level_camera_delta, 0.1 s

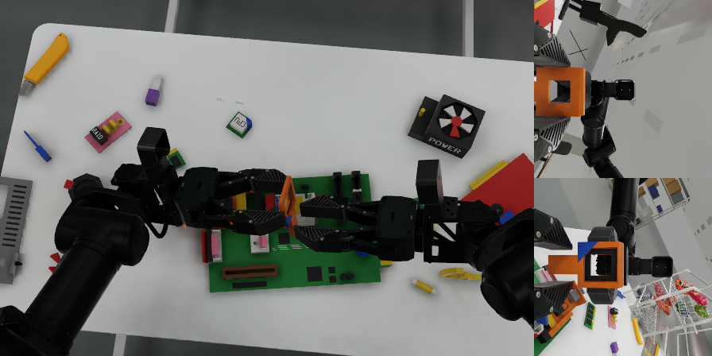R 58 964 242, -96 26 13, 23 39 89, 36. L 27 933 262, 96 -26 -14, -23 -39 -89, 55. Camera 1158, 0 95 31, 100 0 0

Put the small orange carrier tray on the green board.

R493501501500500500499 L500500500500500500489
